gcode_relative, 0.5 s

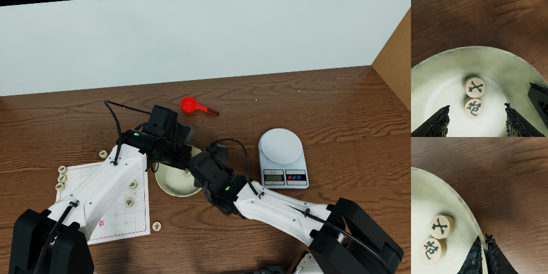R 321 -39 98, 66 10 -74, -13 -96 -25, 6. L 350 34 137, 27 -34 -90, -49 -85 18, 37. Camera 23 -15 813, 50 -3 -87, -10 -99 -2

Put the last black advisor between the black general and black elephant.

T1 G91 G1 X0.0 Y0.0 Z0.0 A0.0 B0.0 C0.0 S0.0
T2 G91 G1 X1.1 Y-3.7 Z-14.0 A0.0 B0.0 C0.0 S36.0
